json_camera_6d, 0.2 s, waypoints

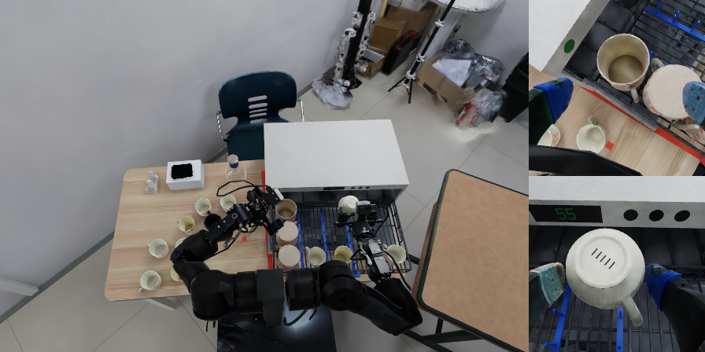R 315 108 1119, -6 -59 81, 100 -6 3, 64. L 40 112 1066, 57 -4 82, 54 77 -34, 90. Camera 1263, -2 -49 -87
{"right": {"position": [0.315, 0.108, 1.119], "rotation": [-0.032, -0.806, -0.592, 0.998, -0.059, 0.025], "gripper": 0.064}, "left": {"position": [0.040, 0.112, 1.066], "rotation": [0.618, -0.633, -0.467, 0.536, 0.773, -0.338], "gripper": 0.090}}

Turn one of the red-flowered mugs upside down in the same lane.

{"right": {"position": [0.373, 0.100, 1.137], "rotation": [-0.048, -0.902, -0.429, 0.999, -0.034, -0.041], "gripper": 0.023}, "left": {"position": [0.071, 0.102, 1.089], "rotation": [0.612, -0.765, -0.203, 0.656, 0.633, -0.411], "gripper": 0.091}}
